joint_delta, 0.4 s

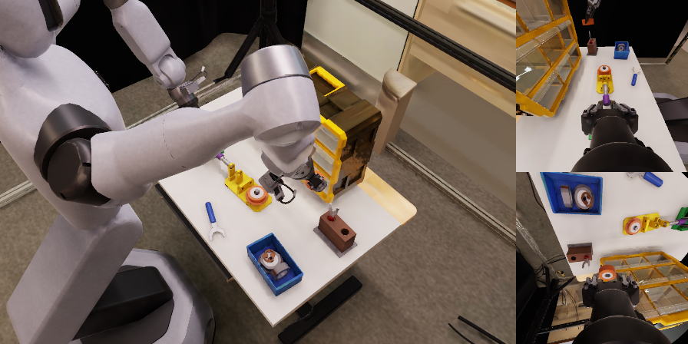R joints -112 -55 40 115 -29 -10 -17, 507 -244 194, 52 13 -84, -1 99 15, 54. L joints 145 53 -51 -90 -69 -24 15, 406 100 60, 6 -70 -71, -100 -9 0, 22. Camera -55 -728 1128, 38 50 -78, 79 -61 0

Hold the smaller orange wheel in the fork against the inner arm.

R526577508496543614610460 L500500500500500500500478
